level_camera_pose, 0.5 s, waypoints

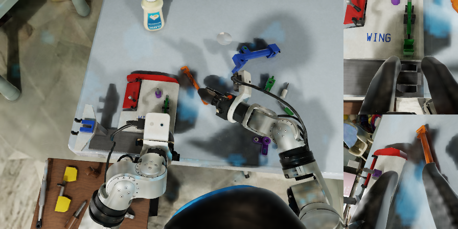R 81 619 289, -71 38 59, 60 76 24, 36. L -25 594 175, 8 73 68, 99 -2 -10, 22. Camera 661, 0 94 35, 100 0 0
R520655322429538559560576524036 L494648294508573568599498490022

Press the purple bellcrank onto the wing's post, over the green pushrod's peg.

R535652314475536590590544507036 L494649294508573568599498490021
